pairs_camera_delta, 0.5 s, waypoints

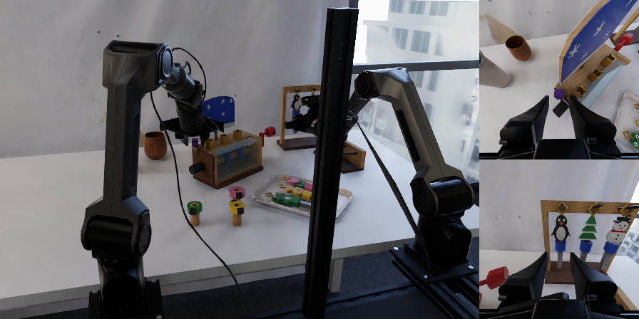R 202 -137 1331, -26 -29 92, 96 -11 24, 39. L -123 -53 1108, -1 48 88, 100 2 0, 37. Camera 528, 0 -92 -40

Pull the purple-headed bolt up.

R: position x=+0 y=+0 z=+0 grip=+1 | L: position x=+0 y=+3 z=+17 rotation rx=+1.1 ry=-0.1 rz=-0.4 grip=-1
